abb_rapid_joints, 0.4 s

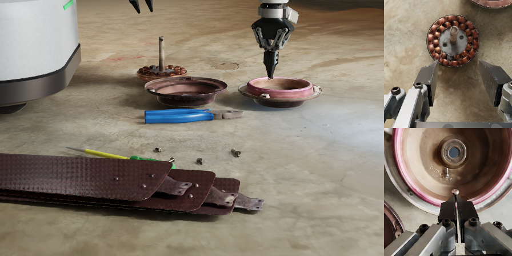R joints 16 81 -117 57 105 -33 -10, 497 -131 79, 0 2 -100, 78 -63 -1, 3. L joints 10 -20 90 -128 -65 20 -32, 217 157 196, 30 -30 -90, -70 -71 0, 45. Camera 228 -1454 363, 7 95 -29, 100 -7 0
T_ROB_R: MoveAbsJ [15.5,80.6,-117.1,56.6,104.8,-32.7,-9.8], vmax, fine, tool0;
T_ROB_R: g_MoveTo 3.4;
T_ROB_L: MoveAbsJ [9.8,-19.7,89.9,-128.2,-65.2,20.1,-32.3], vmax, fine, tool0;
T_ROB_L: g_MoveTo 45.2;

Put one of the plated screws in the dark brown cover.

T_ROB_R: MoveAbsJ [11.0,84.3,-118.1,47.3,102.8,-32.9,-14.5], vmax, fine, tool0;
T_ROB_R: g_MoveTo 0.0;
T_ROB_L: g_MoveTo 46.2;
